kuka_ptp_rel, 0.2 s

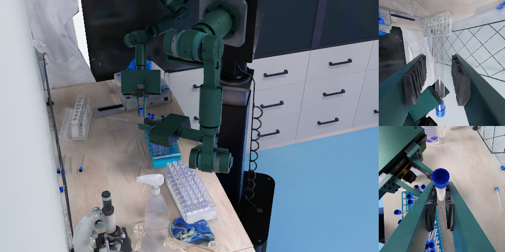R joints -51 105 43 -51 51 61 -53, 301 180 228, -16 63 -76, 97 25 0, 11. L joints 96 77 -16 -73 93 70 59, 289 192 185, 94 -31 -17, 32 95 0, 29. Torso joints 61. Base. Head 12 65. Camera -228 1655 1352, 18 -77 -61, -97 -23 0

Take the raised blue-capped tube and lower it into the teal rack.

R: GRIP(5.1)
L: PTP_REL {A1 0.69, A2 -0.31, A3 0.21, A4 -0.51, A5 0.51, A6 0.63, A7 0.09}
L: GRIP(47.6)
